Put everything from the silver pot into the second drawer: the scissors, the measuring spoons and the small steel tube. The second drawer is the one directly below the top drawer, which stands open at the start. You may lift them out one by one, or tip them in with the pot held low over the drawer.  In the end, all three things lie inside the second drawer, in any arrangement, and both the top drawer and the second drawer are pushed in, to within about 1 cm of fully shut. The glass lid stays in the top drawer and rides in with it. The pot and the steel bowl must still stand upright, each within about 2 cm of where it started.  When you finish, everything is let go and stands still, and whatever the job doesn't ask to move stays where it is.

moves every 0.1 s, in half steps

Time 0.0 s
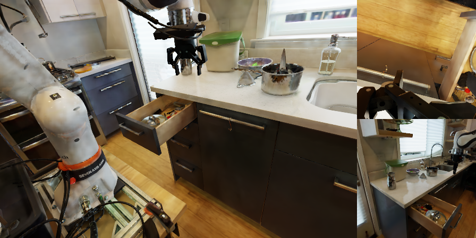C530 R501550417500600496410502544084e404458353

R476508505498492498495
R452516513496484494495
R407532523490470488487
R373540530489456482491
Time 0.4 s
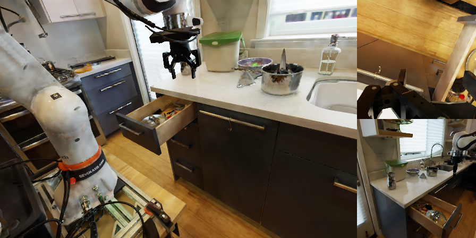C530 R494554420501600493407504536072e401459352

R343546536489448478483
R327548535489444474490
R323550531489442472482
R325552529489442472490
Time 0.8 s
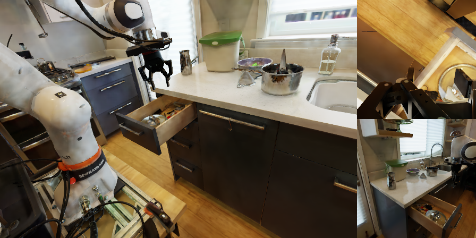C530 R469563428513598486401514507052e393461344

R329554527491442472481
R333554529491442472490
R337554531491442472481
R339552535491442474490
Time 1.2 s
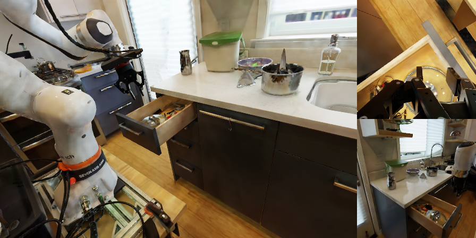C530 R441572433529595485406524475031e389464337

R341554539489444474481
R339554543489444476490
R341560547487444478483
R342566552487446482491
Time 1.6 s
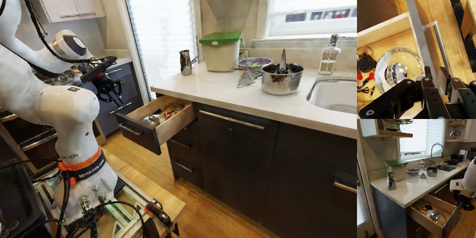C530 R417579438545589491422534447010e389463339

R366576554486454486487
R384586559488462490494
R420604556490476494495
R449618551492488500500
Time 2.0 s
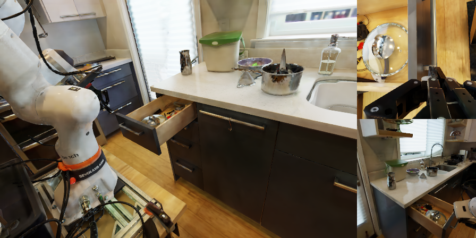C530 R402590443554584497439538431000e391460355

R477620547494496504500
R491618546496502506500
R501590548498504506500
R503564548500504506500
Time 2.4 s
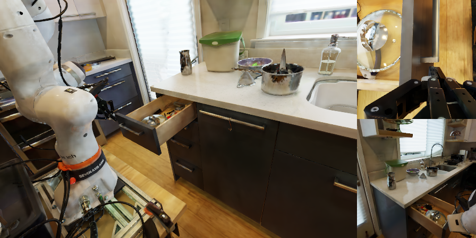C530 R402605448555583497440537429000e398460377

R508538554504504504500
R518518559506502500500
R538508571514502492500
R556504584518502487500
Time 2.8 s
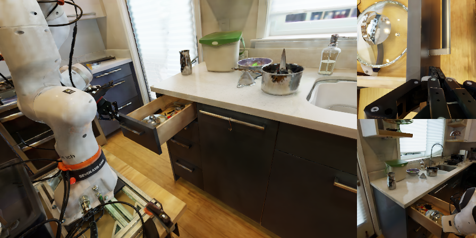C530 R405609454555583499440539430000e404462387

R577500602525502479500
R593500619529504475500
R602498631533504473500
R606498635533504471500
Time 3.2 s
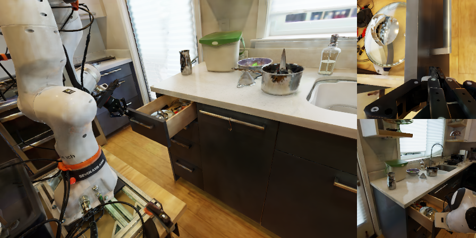C530 R417609467564576510446554436000e409465396

R606498635535504471500
R604498635535504469500
R604498633535504469500
R604496633535504467500
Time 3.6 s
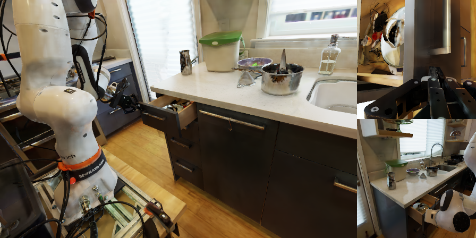C530 R431610484574564521454571446000e415471406

R600496629533504471500
R596496625531504473500
R587496615527504477500
R579496606523502479500
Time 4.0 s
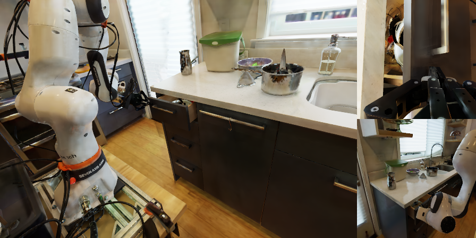C530 R444610498580552528462582457000e419478414

R569494594519502483500
R562494584514502486500
R550494571512502490500
R542494563508500492500
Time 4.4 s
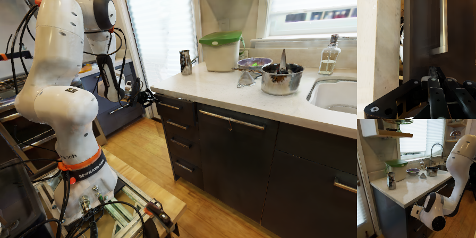C530 R452610507583547530466586461000e421483419

R535494553506500494500
R529494547506500494500
R523494541504500494500
R521494539
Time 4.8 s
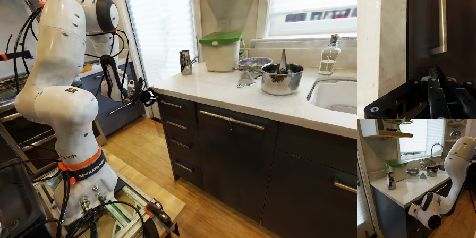C530 R455610511584546530466587463000e422485421

R519494535
R517494532
R515494530
R513494528
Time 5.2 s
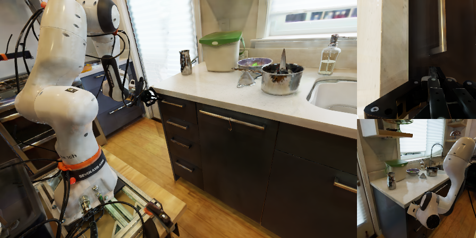C530 R456610512584545530466587464000e423486421

R511494526
R511492524
R511492524
R509492522
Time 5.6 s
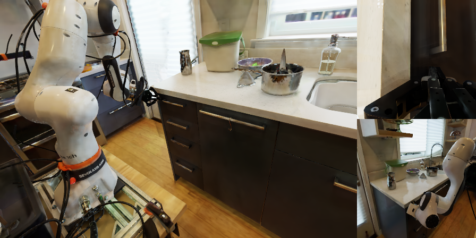C530 R457610513584545531467587464000e423486422

R505492518
R502494512
R500494508
R502494506
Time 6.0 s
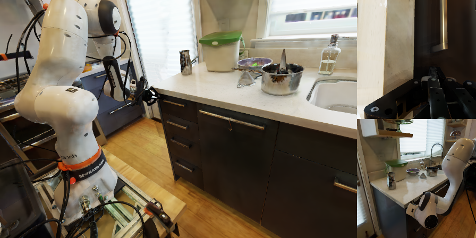C530 R457610515584544531468587463000e423487422

R502496506
R502496504
R502496504
R502496504
R502496504
R502496504
R502496504
R502496504
R492502492502500500514
R481508477502500500508
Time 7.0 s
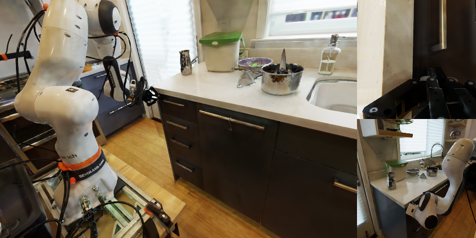C530 R457611514584544531468587463008e422487423

R463520453502500500521
R450530429504500498512
R457562411504502500523
R465590399504502500513
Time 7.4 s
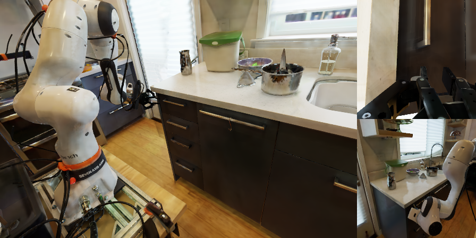C530 R451615510585542533470588464027e420489424

R491614406502502502517
R512628414502502502511
R526630425502504502513
R530628433502504504507
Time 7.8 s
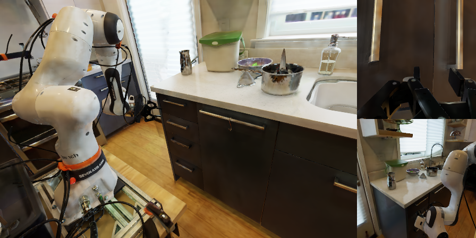C530 R454631502585541534471589463045e421497430

R529612449502504504509
R531596463502504504500
R535574477502506504500
R536558487502506504500
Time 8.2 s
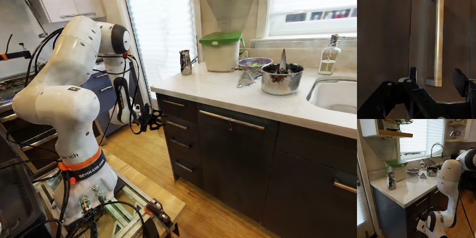C530 R460644499585541533472589463051e424506434

R536544493502506504500
R534536493502504506500
R528532491502504508500
R520530487502504510500
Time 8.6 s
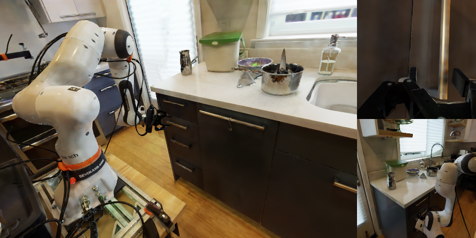C530 R467647502586538534475590464051e425511436

R511528482500504512500
R503526478500504512500
R499522478500504512500
R499520478500504512500
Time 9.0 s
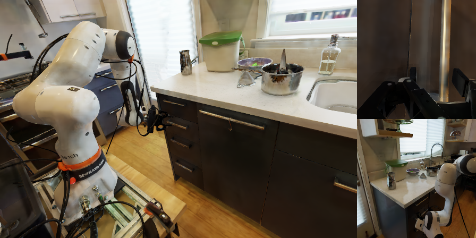C530 R468648502586538534474590464051e426512436

R499520478500504512500
R499520478500504512500
R499520478500504512500
R499520478500504512500
R499516480500504510500
R497512480500504508500
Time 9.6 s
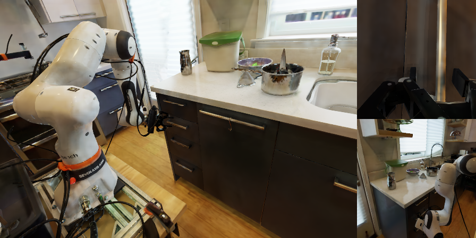C530 R469649501585541533471589464051e427512436

R494508484500504506500
R492504486
R490502488
R490500490
